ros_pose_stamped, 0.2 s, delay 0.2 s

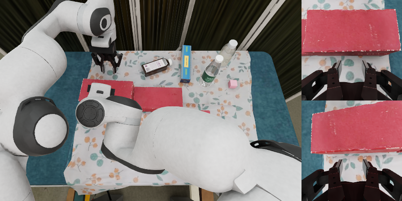R 478 199 130, 38 18 -91, -4 -98 -21, 40. L 665 196 126, -40 5 -92, 4 100 3, 41. Camera 222 -9 852, 38 0 -93, 4 -100 1
right_pose: {position: {x: 0.4780, y: 0.1990, z: 0.1303}, orientation: {x: -0.976, y: 0.039, z: -0.188, w: 0.100}}
right_gripper: {position: 0.0401}
left_pose: {position: {x: 0.6650, y: 0.1957, z: 0.1262}, orientation: {x: -0.014, y: -0.979, z: -0.020, w: 0.204}}
left_gripper: {position: 0.0407}

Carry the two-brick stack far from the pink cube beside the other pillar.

right_pose: {position: {x: 0.4757, y: 0.2006, z: 0.0626}, orientation: {x: -0.976, y: 0.038, z: -0.187, w: 0.103}}
right_gripper: {position: 0.0402}
left_pose: {position: {x: 0.6679, y: 0.1968, z: 0.0597}, orientation: {x: -0.014, y: -0.979, z: -0.021, w: 0.201}}
left_gripper: {position: 0.0408}
